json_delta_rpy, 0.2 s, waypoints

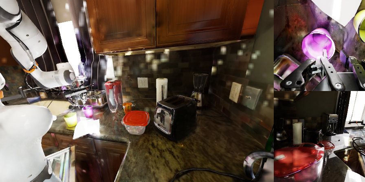R 194 440 112, 12 13 -98, -99 0 -12, 34. Camera 222 -421 426, 48 83 -29, 85 -52 -7

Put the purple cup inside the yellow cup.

{"arm": {"position": {"x": -1.8, "y": 1.3, "z": -25.3}, "rotation": {"roll": -0.1, "pitch": 0.2, "yaw": 0.0}}}
